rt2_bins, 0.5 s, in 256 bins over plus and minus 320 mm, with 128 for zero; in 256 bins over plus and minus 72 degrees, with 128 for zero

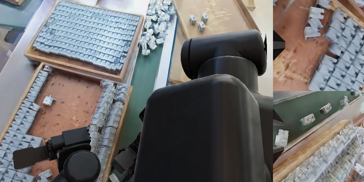R 190 21 55, 36 61 -71, 86 -50 0, 39. L 380 19 136, 35 18 -92, 52 -85 3, 0. Camera 124 32 830, 9 -41 -91, -98 -22 0

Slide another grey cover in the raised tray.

0 128 128 128 128 128 128 159 131 126 128 128 128 128 255
